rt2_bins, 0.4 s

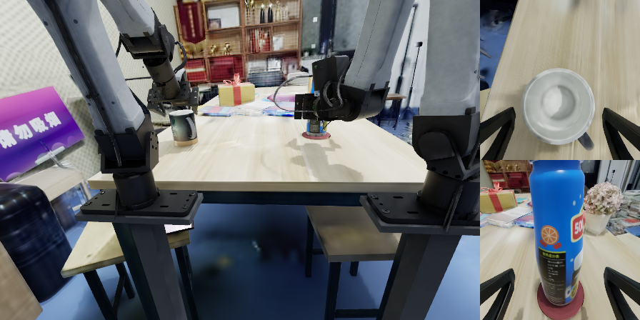R 364 -132 103, 98 -10 -16, -10 -99 -1, 98. L 338 289 108, 64 7 -77, 12 -99 1, 97. Camera -314 14 231, 91 13 -40, 12 -99 -6

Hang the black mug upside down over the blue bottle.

0 123 128 129 127 128 128 1 134 129 119 128 129 129 3
